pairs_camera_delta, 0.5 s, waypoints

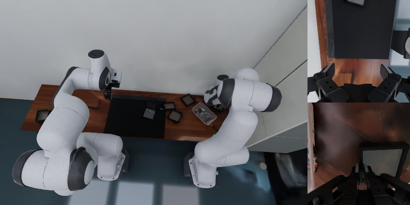R 500 36 1255, 20 59 78, 58 -72 39, 7. L -263 -63 992, -3 47 88, -7 88 -47, 85. Camera 1156, 1 -47 -88

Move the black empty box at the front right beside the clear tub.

R: position x=+2 y=-8 z=-11 rotation rx=-0.6 ry=+0.2 rz=-0.1 grip=-7
